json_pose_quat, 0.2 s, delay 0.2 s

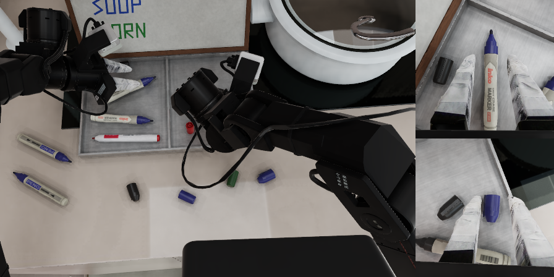R 419 -40 60, 69 -25 -68, -35 -94 -2, 30. L 470 184 58, 34 -66 -67, -89 -45 0, 33. Camera 99 39 684, 35 -1 -94, -3 -100 0
{"right": {"position": [0.419, -0.040, 0.060], "rotation": [0.064, 0.901, -0.165, 0.396], "gripper": 0.030}, "left": {"position": [0.470, 0.184, 0.058], "rotation": [0.213, 0.778, -0.478, 0.347], "gripper": 0.033}}

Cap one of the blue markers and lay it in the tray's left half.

{"right": {"position": [0.416, -0.039, 0.057], "rotation": [0.067, 0.901, -0.163, 0.396]}, "left": {"position": [0.470, 0.185, 0.055], "rotation": [0.215, 0.778, -0.478, 0.345]}}
